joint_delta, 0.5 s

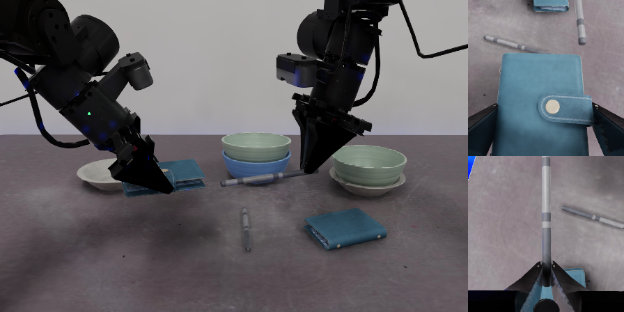R joints 26 107 97 -76 -18 -83, 308 -98 132, -11 30 -95, 94 33 -1, 7. L joints -23 79 57 -37 28 41, 278 101 128, 21 -61 -77, -94 -33 0, 78. Camera -319 -10 353, 95 2 -32, 2 -100 0

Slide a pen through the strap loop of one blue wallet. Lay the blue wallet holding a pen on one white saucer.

R549522528499500548493 L500500500500500500489
